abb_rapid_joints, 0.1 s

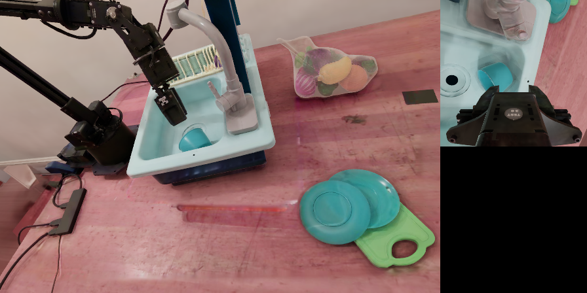R joints 2 -17 37 -27 58 -11, 248 -51 158, 26 -38 -89, 37 -81 45, 39. Camera 439 -330 382, -32 62 -72, 94 14 -30
MoveAbsJ [2.1,-17.1,37.1,-27.0,57.7,-11.1], vmax, fine, tool0;
g_MoveTo 38.7;

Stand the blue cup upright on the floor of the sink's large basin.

MoveAbsJ [8.1,-19.8,44.8,-37.7,52.8,-3.5], vmax, fine, tool0;
g_MoveTo 34.2;
